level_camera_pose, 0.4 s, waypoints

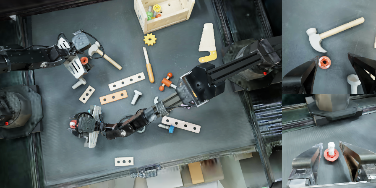R -275 825 48, -96 24 11, 12 0 99, 34. L -221 803 296, 42 86 30, 56 3 -83, 59. Camera 862, -1 98 19, 100 1 0
R431706262404524511512500599034 L445701324542586530556503417059

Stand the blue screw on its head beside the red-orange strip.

R433702262404525511512500599042
